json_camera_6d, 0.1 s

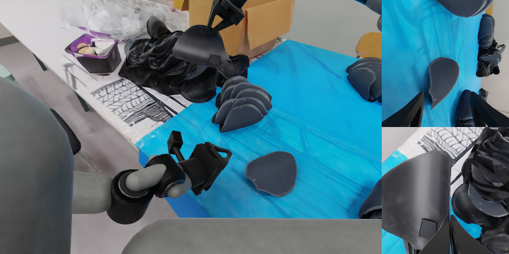R 52 -266 523, -56 52 65, 1 -77 63, 2. L 77 82 462, 71 -11 69, 39 -76 -52, 51. Base. Camera 483, 0 -69 -72
{"right": {"position": [0.052, -0.266, 0.523], "rotation": [-0.830, -0.359, -0.427, 0.009, -0.774, 0.633], "gripper": 0.002}, "left": {"position": [0.077, 0.082, 0.462], "rotation": [-0.586, -0.640, 0.497, 0.388, -0.760, -0.522], "gripper": 0.051}, "base": [0.000, 0.000, 0.000]}

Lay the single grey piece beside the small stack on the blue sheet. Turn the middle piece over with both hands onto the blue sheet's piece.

{"right": {"position": [0.052, -0.266, 0.523], "rotation": [-0.830, -0.359, -0.427, 0.010, -0.774, 0.633], "gripper": 0.000}, "left": {"position": [0.056, 0.063, 0.461], "rotation": [-0.567, -0.671, 0.477, 0.390, -0.729, -0.562], "gripper": 0.051}, "base": [0.000, 0.000, 0.000]}
